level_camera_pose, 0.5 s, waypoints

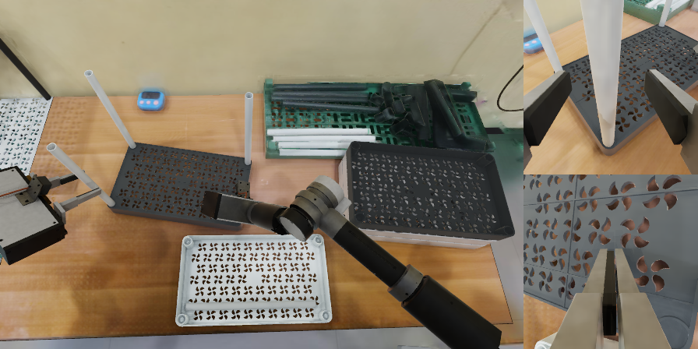R -49 671 251, -41 82 41, 90 44 0, 0. L -310 569 249, 61 47 64, 72 0 -69, 46. Camera 718, 4 90 44, 100 -5 0
R488668313459582541590544500000 L422642312561547564572500431046

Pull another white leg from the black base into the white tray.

R488668313460582541590543500000 L422642312561547564572500431026
